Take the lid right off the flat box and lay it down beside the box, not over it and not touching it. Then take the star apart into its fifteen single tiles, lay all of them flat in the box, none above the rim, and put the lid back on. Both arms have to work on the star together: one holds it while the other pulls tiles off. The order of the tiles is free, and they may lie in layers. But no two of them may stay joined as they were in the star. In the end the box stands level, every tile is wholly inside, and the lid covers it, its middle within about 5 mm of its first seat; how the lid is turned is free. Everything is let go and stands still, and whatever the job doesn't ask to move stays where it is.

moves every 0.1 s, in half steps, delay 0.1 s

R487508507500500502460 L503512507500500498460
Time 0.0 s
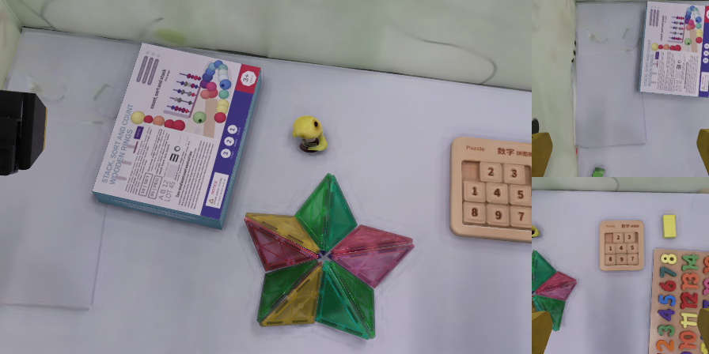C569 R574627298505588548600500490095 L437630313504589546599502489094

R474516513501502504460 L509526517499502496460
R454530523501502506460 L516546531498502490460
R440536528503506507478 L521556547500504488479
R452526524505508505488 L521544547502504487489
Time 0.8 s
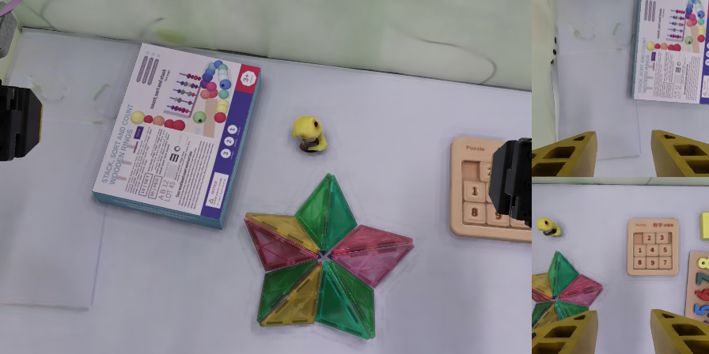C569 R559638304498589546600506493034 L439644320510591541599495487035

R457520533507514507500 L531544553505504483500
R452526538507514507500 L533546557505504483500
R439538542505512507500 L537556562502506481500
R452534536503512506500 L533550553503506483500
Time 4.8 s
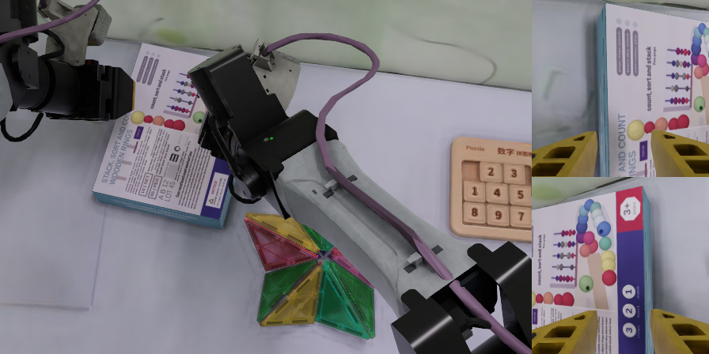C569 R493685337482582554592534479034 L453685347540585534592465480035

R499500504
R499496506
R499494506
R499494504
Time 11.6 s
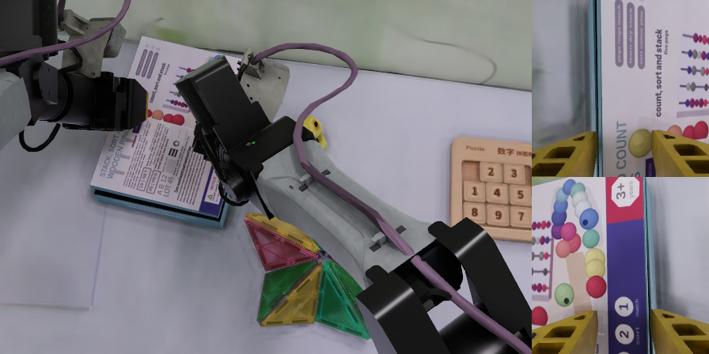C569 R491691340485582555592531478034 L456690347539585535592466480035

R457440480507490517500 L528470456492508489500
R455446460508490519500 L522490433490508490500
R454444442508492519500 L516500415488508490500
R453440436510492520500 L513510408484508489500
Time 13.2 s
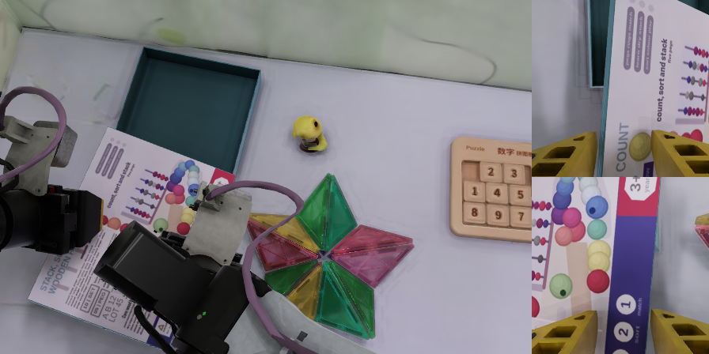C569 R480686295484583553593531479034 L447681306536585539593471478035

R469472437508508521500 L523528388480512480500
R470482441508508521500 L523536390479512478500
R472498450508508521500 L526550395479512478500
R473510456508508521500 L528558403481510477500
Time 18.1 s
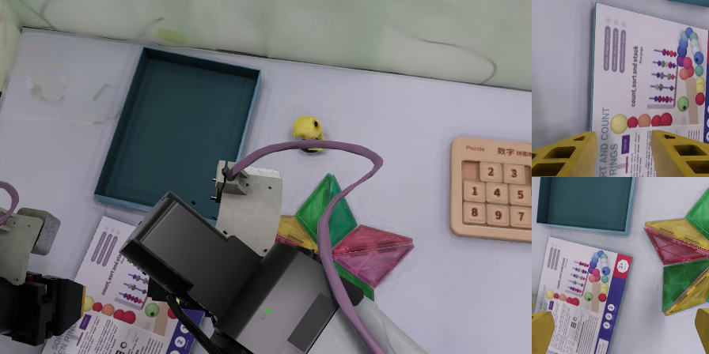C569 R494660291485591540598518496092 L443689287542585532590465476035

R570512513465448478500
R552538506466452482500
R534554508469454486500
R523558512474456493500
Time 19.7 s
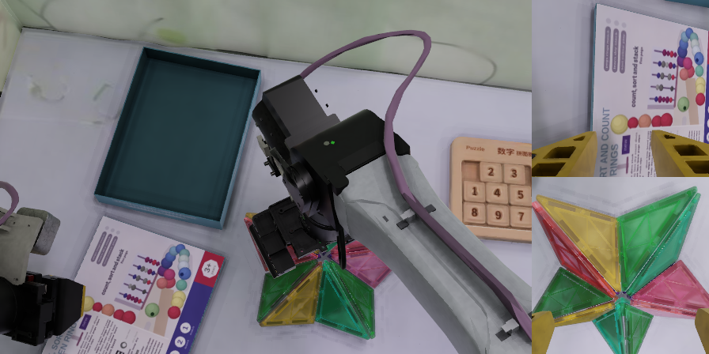C569 R517682303501600505589497545092 L443689287542585532590465476035

R489532496488492502500
R489532496488494502500
R489528496489494504500
R489522496491496504500
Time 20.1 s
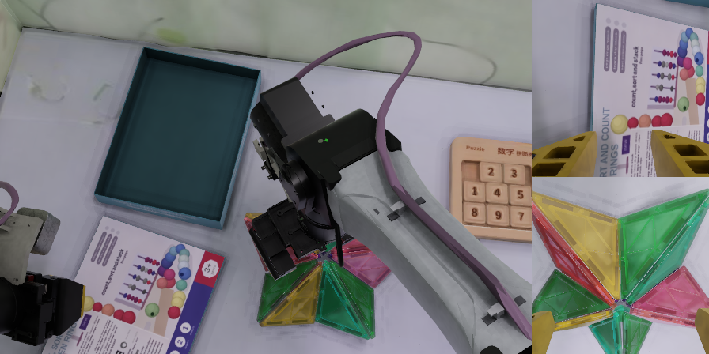C569 R517684303502600503588497547092 L443689287542585532590465476035

R489516494493498505500
R489516494493500505500
R488514492493500505500
R488512492493500505500
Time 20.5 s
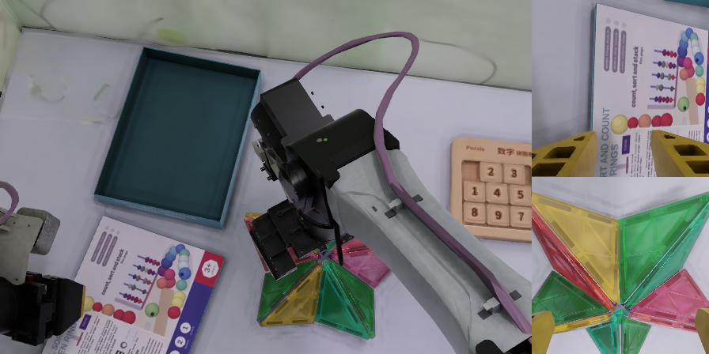C569 R517685303502600503587497548092 L443689287542585532590465476035

R491512494493500503500
R493510495494500503500
R495504497
R496498499
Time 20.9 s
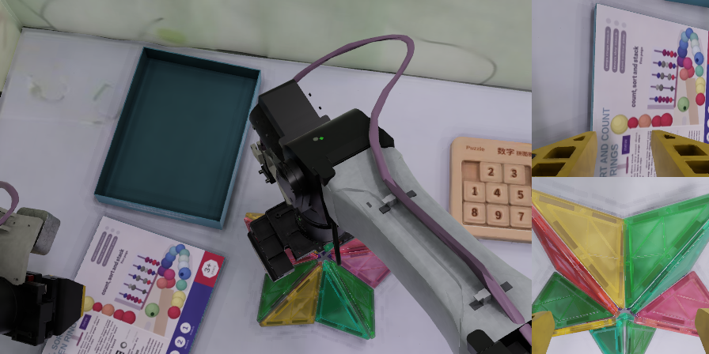C569 R516687303500600500588500548092 L443689287542585532590465476035

hold
hold
hold
R502512500
R506528497500498502500
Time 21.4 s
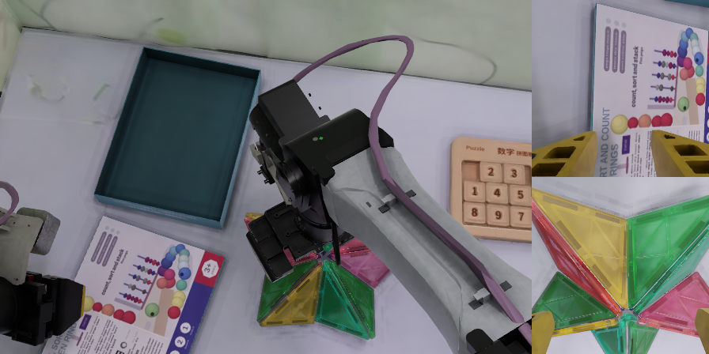C569 R515687303500600500588500548092 L443689287542585532590465476035

R507538495
R507540497
R503530506
R502526508
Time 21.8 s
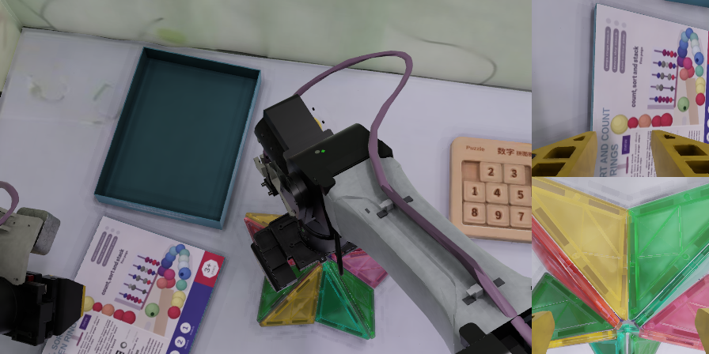C569 R517692301500600499587501549092 L443689287542585532590465476035

R511518502502504500500
R523512493502510498500
R532506488502514498500
R540500484502516498500
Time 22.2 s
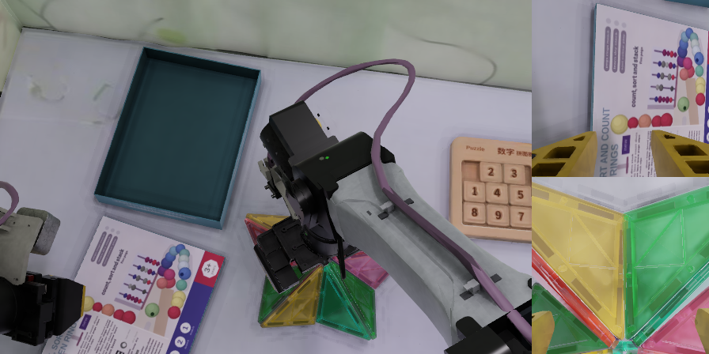C569 R518695301499600500588501548092 L443689287542585532590465476035

R544496477500518498500
R544494477499518496500
R544494477499518496500
R542494477499518496500
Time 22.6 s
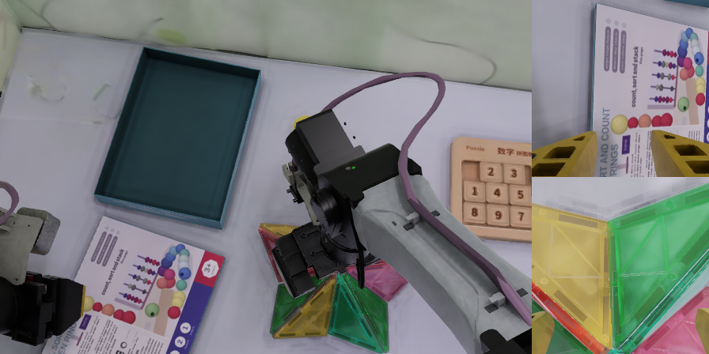C569 R523696299498600500591502541092 L443689287542585532590465476035

R543494479501518496500
R539494480501516496500
R535494483501514496500
R526496489499512496500
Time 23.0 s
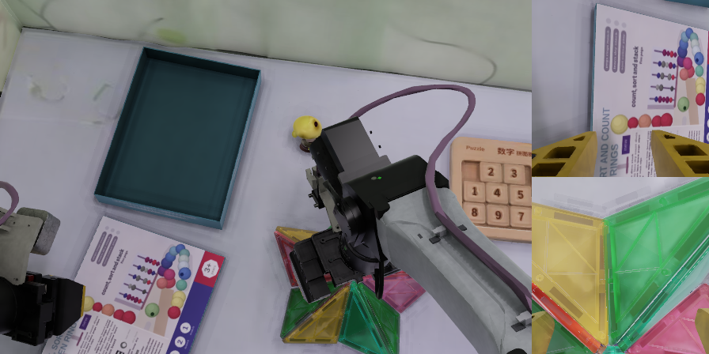C569 R528696296498600500594502535092 L443689287542585532590465476035

R524496489499510496500
R526496487499510496500
R529496484501512496500
R531496484501512494500
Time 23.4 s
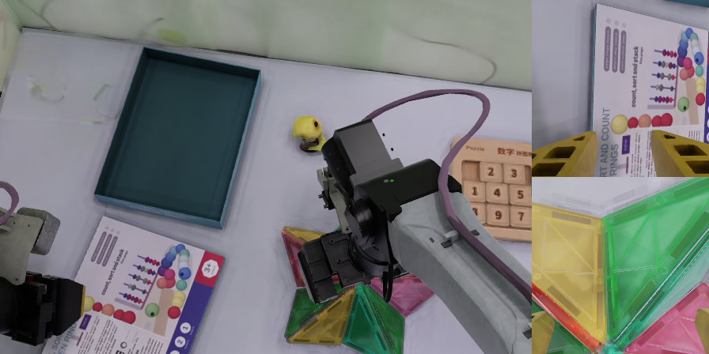C569 R530696295497600500595503531092 L443689287542585532590465476035

R526496487499510494500
R520496490499506494500
R517498491499506494500
R517496491499504494500
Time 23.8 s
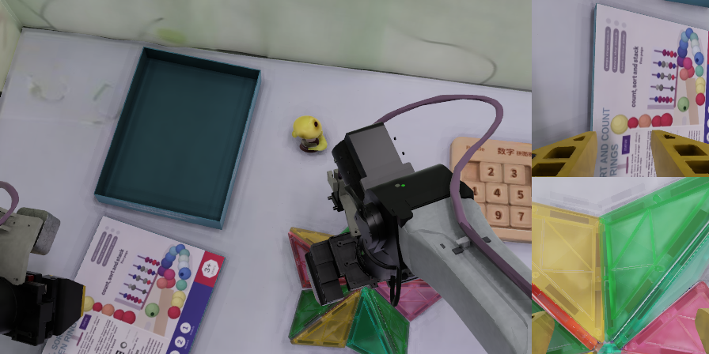C569 R532695295497600500596503529092 L443689287542585532590465476035

R517496491499504494500
R517496491499504494500
R515498491499504494500
R511498492499502494500
R507498495
R506500497
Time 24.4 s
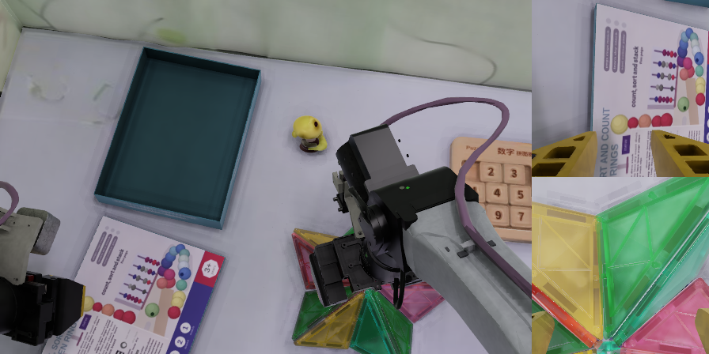C569 R533695294498600500596502527092 L443689287542585532590465476035

hold
hold
hold
R502488500500506500500 L515496503500504498516
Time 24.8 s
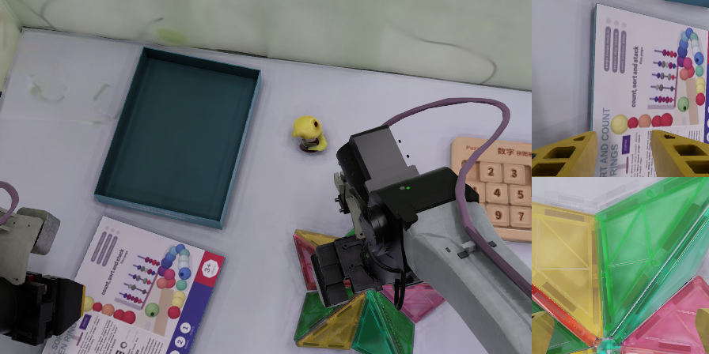C569 R533695294499600500596501527092 L443689287542585532590465476035

R502474500500512500500 L530494508498506498516
R500452500500510500500 L556488518495510495508
R495432505502508502500 L576484526495512493500
R494432520519496523460 L599480536492514491500
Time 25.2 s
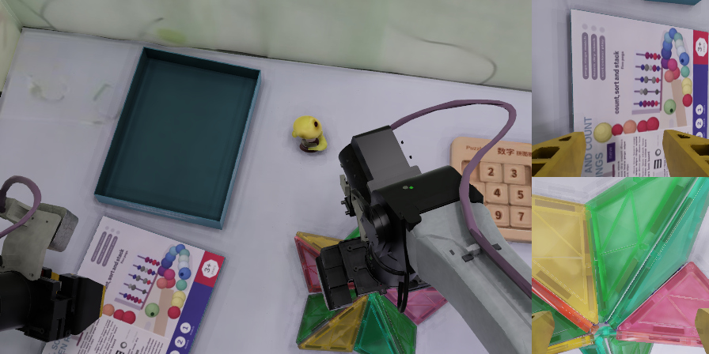C569 R535692292502600498597498523092 L449688288545585528588463470050

R496442529535486542460 L612480543488512490500
R501466538547476562460 L624480549486512489500
R498488551557464574460 L625482555488508488500
R489500569567454581463 L627484557489508488500
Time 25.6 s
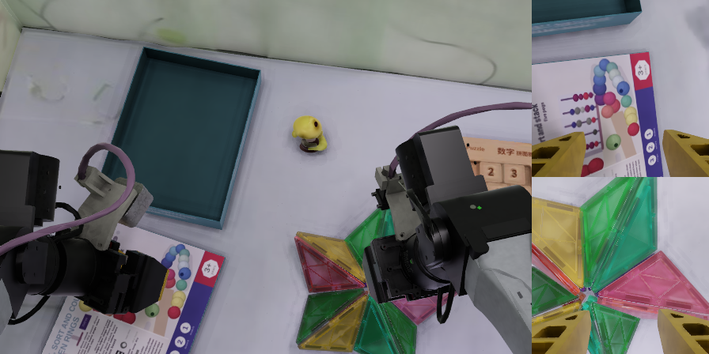C569 R541686292488599510597510523034 L468686293552584514580457459050

R482498583578448585483 L632486558489510486500
R469492583583446582500 L635488557489512484500
R466488578584448577500 L641488554488516482500
R463478562568456556500 L644492547488518482500
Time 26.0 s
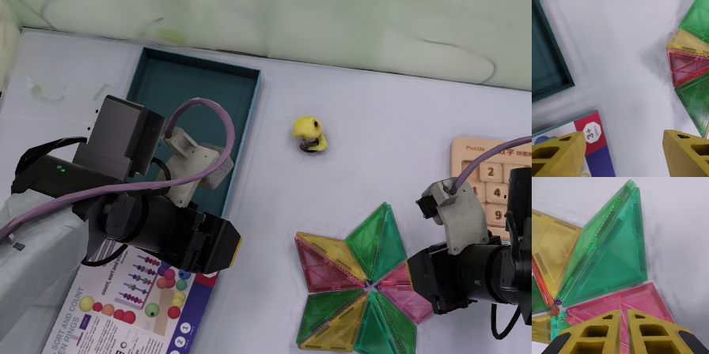C569 R545692296453584528585536538004 L489685302557582502574450454050

R465466552554468536500 L647496541488520480500
R470456545545478522500 L641502534486522482500
R476462535532484516500 L636508528486522482500
R481470526525488513500 L618514518487520484500
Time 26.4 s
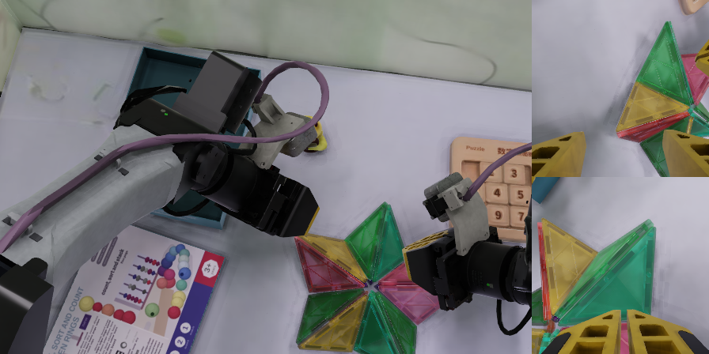C569 R543692301438570535574539554004 L514686311562578490563442448050

R482472524521490512500 L601518507487518486500
R485476519516492511500 L575520496488514488500
R486482513510494510500 L559520490488510490500
R491488508505496507500 L536514487491506494500
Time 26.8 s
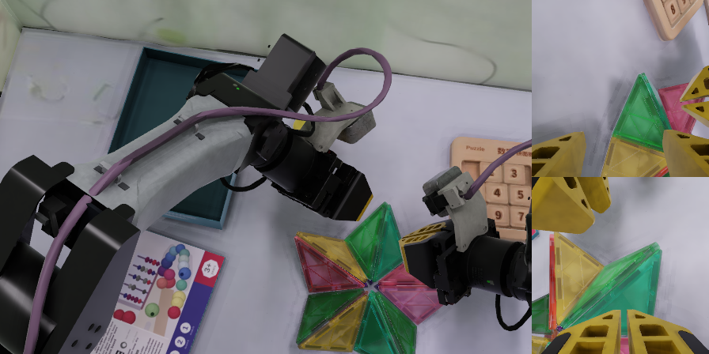C569 R541690303434564538571537560004 L526690314565574481556437446050

R495494505 L524506487493504495500
R499498504 L517500491495502495500
L515500491495502495500
L515500491495502495500
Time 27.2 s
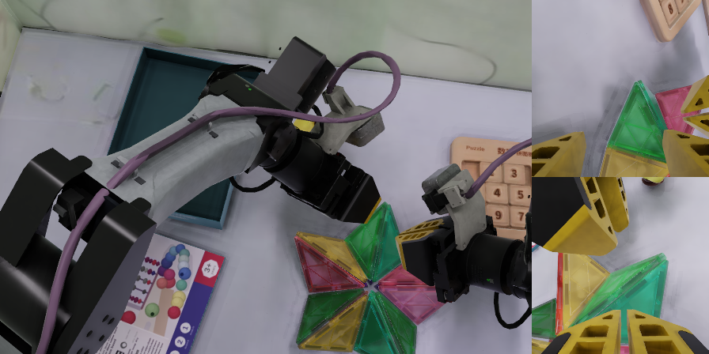C569 R541689303432562538569538561004 L527691313565573480555436446050

L515502491
L513502493
L509502494
L504500497
